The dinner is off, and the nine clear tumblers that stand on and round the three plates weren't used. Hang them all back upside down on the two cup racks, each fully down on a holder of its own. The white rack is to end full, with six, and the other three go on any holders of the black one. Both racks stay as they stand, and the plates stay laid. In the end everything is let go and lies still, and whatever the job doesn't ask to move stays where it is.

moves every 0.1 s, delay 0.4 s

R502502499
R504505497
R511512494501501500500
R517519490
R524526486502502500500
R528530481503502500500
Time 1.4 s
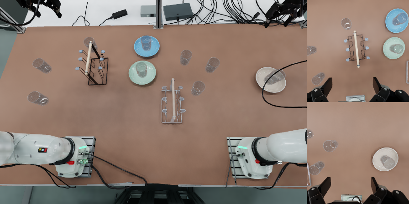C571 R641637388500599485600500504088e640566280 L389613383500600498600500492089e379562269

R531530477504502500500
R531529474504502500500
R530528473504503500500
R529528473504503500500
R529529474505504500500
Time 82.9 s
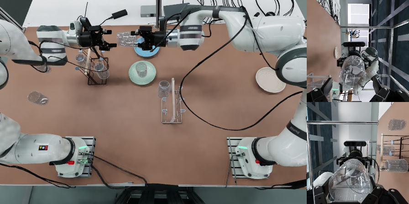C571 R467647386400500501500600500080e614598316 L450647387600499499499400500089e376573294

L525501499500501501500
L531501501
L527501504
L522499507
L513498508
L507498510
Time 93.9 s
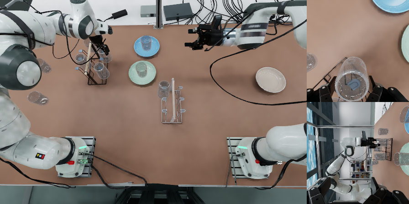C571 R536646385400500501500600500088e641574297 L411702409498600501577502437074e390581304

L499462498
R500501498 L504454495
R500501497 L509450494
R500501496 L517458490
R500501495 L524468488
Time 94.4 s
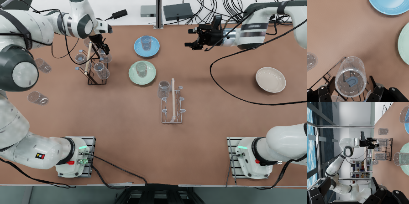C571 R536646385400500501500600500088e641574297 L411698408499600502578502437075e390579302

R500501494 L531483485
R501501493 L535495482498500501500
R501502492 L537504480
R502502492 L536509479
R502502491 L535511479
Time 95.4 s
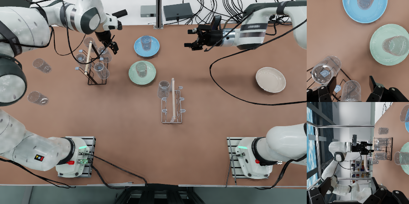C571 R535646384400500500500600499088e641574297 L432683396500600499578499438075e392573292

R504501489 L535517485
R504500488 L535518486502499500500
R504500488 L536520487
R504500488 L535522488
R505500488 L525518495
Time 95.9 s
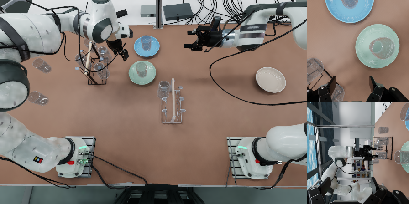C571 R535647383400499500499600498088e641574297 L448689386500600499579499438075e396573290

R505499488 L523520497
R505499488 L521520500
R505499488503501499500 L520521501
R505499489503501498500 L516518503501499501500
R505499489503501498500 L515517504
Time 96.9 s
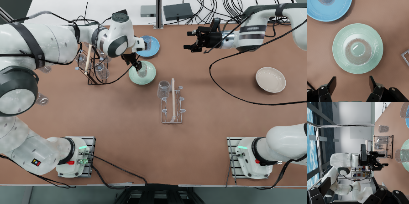C571 R534647382400499500499600498088e641574296 L464698375500600499580499440075e401575290

R503499499 L509513507
L509513508
L508513508
R499501502 L507511509
R498501502 L506510509
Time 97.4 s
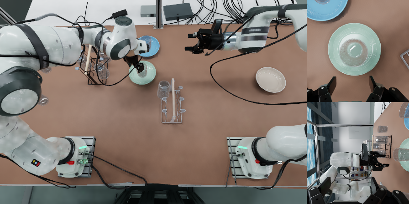C571 R536647379400501501501600500088e640571292 L467700373500600499580499440075e403576291

R498501502 L505508510
R498501502 L505508510
R498501502 L505508510
R498501502 L505508510
R499501502 L505507510
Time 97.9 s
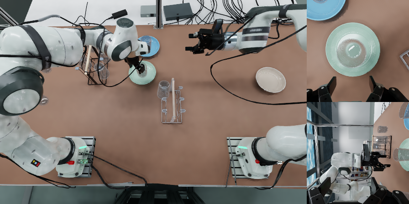C571 R536646379400501501501600500088e640571292 L467701373500600499580499440075e403576292

R499500502 L504505509
R499500502 L502502508
R499499502 L501500505
R499498503 L499499502
R499498502 L499498500
R499499502 L498498498
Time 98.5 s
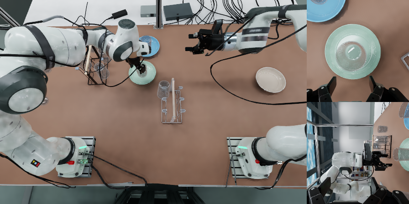C571 R536647378400501501501600500088e640571292 L469704374500600500580500440075e404578293

L498498497
L498498497
L498498497
L498498497
L498498498
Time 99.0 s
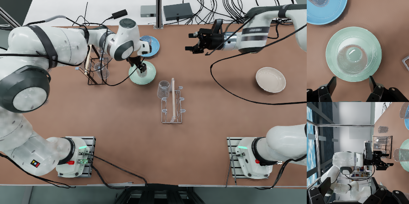C571 R536647379400500501500600500088e640572292 L469704376500600501580501440075e405579294

L498498498
L499498498
L499498499
L499498499
L499498499
L499498499
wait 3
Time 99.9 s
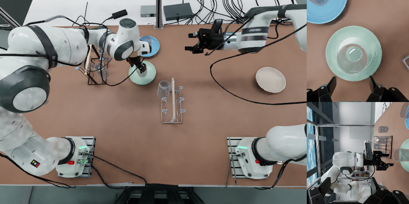C571 R536647379400500501500600500088e640572293 L469704375499600500580501440075e405579294

L499501499
L499501499
L498506499499500500514
L497510499499500500514
L500517503499500499513
L503522507
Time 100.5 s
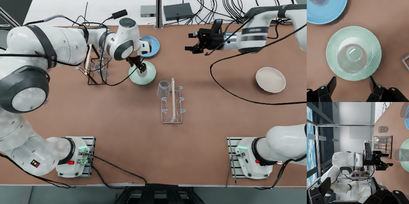C571 R536647379400500501500600500088e640572293 L469703375499600500580501440075e405578293

L509528515
L515533521
L519533526
L522531530
L522526530
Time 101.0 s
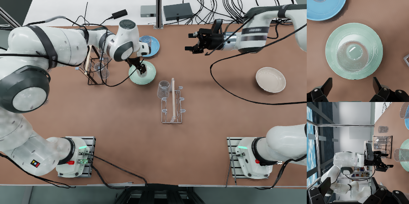C571 R536647379400500501500600500088e640572293 L468706374499600499580501440089e406579294

L521520528
L516515522
L512510517
L509508512
L507507509
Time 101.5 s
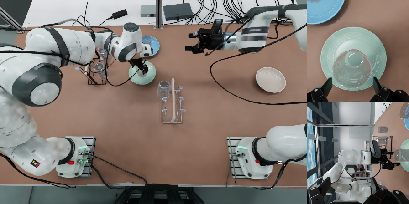C571 R536647379400500501500600500088e640572293 L472714380499600499580500440089e409585300

L506507508
L506507508
L506507507500501500494
L505506505500500500494
L503504503500500500489
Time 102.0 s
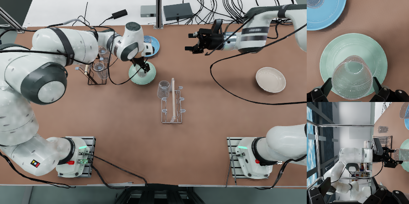C571 R536647379400500501500600500088e640572293 L473715382500600499580500440089e410588302

L501501501500500500494
L499498500500500500482
L499497499500500500485
L499496499500500500460
L499496499500500500460
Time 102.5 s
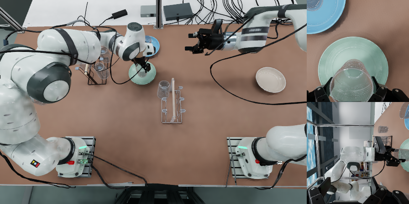C571 R536647379400500501500600500088e640572293 L475717384500600499580500440081e411590303

R497500499 L499490499500500500460
R495500499 L499484499
R488500500 L499469499500499499490
R482499500 L499456499499497498490
R483499501 L498457497499497498490
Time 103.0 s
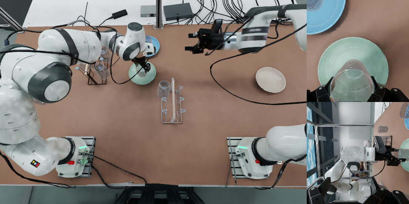C571 R536647379400500501500600500088e640572293 L475717384500600499580500440079e411590303

R478499502 L498451496498493495490
R475499504 L498449494496489492490
R477498505499502503500 L499454493495487491490
R472498506499502504500 L498452492493484488490
R469497506498503504500 L499450491491481485490
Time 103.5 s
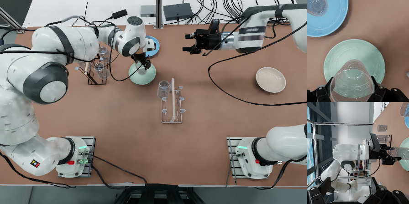C571 R531647378400503499503600501088e638572293 L475707386500600500580500441079e410587301

R475497507499503504500 L501460490492484486490
R473497506499503504500 L498458490492484484490
R471497507499503504500 L497456488491483481490
R467497507499503504500 L494453486491483477490
R463497507499503504500 L488450485491483475490
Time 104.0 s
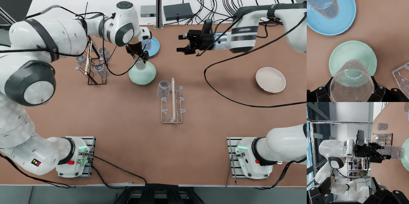C571 R522648377400503498503600501088e636574295 L474692387511599495588488454079e404581298

R461497506499503504500 L481450484492485473490
R461497507500503504500 L478452483493486473490
R462498507500503504500 L475457483494488472490
R462498507500503504500 L473461483495489472490
R462498507500503504500 L472466484496490471490
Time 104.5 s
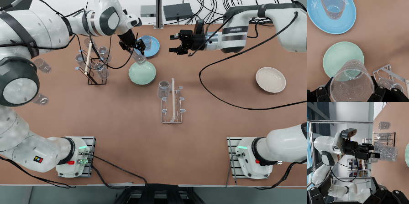C571 R513648378400503498503600500088e634576298 L472679387533594490590466473079e397576295

R462498507500503504500 L471470485497490471490
R462498508500503504500 L470473486497490471490
R462498508500503504500 L469475487498490471490
R462498508500503504500 L469475488498491471490
R462498507500503504500 L470475490499491470490
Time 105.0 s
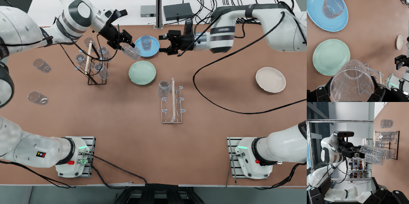C571 R498647377400503498503600500088e629580303 L462665385566574489574433489079e387570287

R462498507500503503500 L473473491499492470490
R462498507500503503500 L476471493500492470490
R464498507500503503500 L484471495500492471490
R467499507499503504500 L491474497501492474490
R472499507499503504500 L497478499501493477490
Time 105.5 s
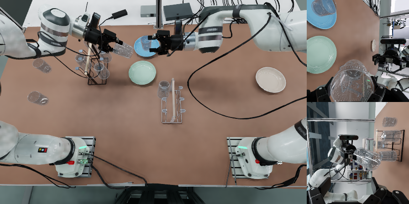C571 R485647378400503498503600500088e623585307 L451659382588547491547412497079e380568285

R481500507499503504500 L500485502501494484490
R485500508499503503500 L502488504500494486490
R488499507499503503500 L502489505500494487490
R488499506499502503500 L502489505500494486490
R487499505499502502500 L501490504500494487490
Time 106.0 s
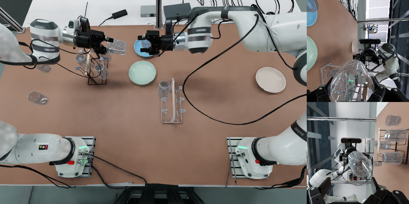C571 R475647378400503498503600501088e618589310 L447652379597522494522403499079e377568286

R487500504499502502500 L500491505500494488490
R488500504 L501491505500494488490
R488501503 L502490505501494488490
R491501503 L501492505501494490490
R494501504 L499493505501495493490
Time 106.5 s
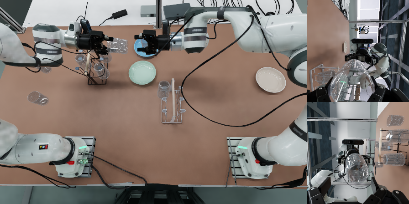C571 R471647379400502499502600500088e616592311 L449649379599511494511401500079e376569288

R496501504 L498494505500495495490
R498501504 L498493506500495495490
R498501503 L498493506500495495490
R498501502 L498493506500495495490
R497501502 L498496504500495496490
